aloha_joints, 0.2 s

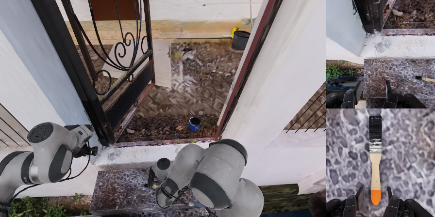R joints 48 9 -3 -163 0 171 -36, 252 -65 23, -1 -1 -100, 98 -18 0, 46. L joints 0 -64 0 -154 0 108 -1, 305 309 425, 31 0 -95, 0 -100 0, 47. Camera -83 -32 1122, 70 -5 -71, -6 -100 0
[0.001, -1.117, -0.003, -2.696, -0.004, 1.888, -0.013, 0.53, 0.840, 0.154, -0.061, -2.839, 0.004, 2.977, -0.628, 0.52]

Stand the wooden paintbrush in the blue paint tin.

[0.001, -1.117, -0.003, -2.696, -0.004, 1.888, -0.013, 0.52, 0.836, 0.205, -0.046, -2.823, 0.019, 3.023, -0.638, 0.52]
